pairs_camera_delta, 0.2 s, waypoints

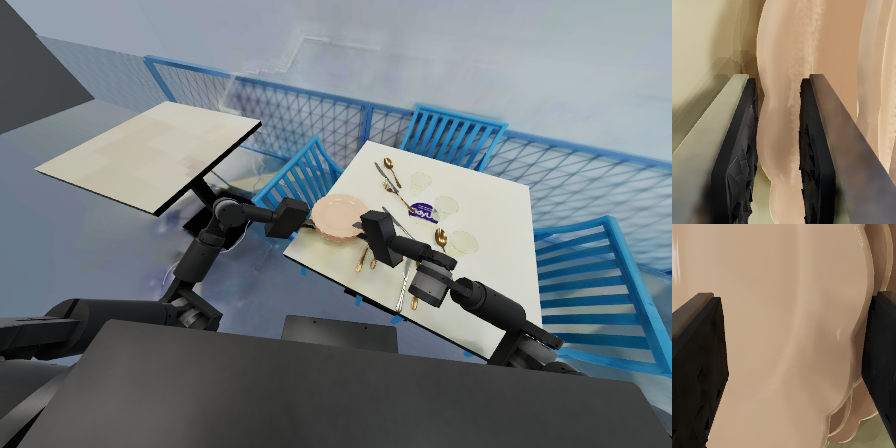R 80 22 651, -46 -17 87, 36 86 36, 36. L -82 3 712, 73 15 67, 60 -61 -52, 11. Base. Head 6 54. Camera 609, 0 -57 -82

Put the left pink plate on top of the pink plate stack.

R: position x=+3 y=+5 z=-8 rotation rx=+0.0 ry=-0.3 rz=+0.0 grip=-1 | L: position x=+0 y=+0 z=+0 grip=-11 | base forward=+0 left=+0 turn_left=+0.0 | head pan=+0.0 tilt=-0.2
